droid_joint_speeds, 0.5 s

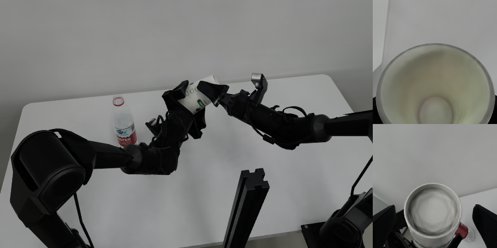R joints 35 86 -34 -15 -50 60, 322 -33 286, 69 72 2, 47 -43 -77, 99. L joints -56 92 -40 -37 -52 -99, 326 13 263, 89 -46 -5, 30 47 83, 75. Camera -235 102 834, 64 -9 -77, -13 -99 0

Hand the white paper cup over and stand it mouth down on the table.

[0.00, 0.00, 0.00, 0.00, 0.01, 0.00, 0.38, 0.00, 0.00, 0.00, 0.00, 0.00, 0.00, 0.26]
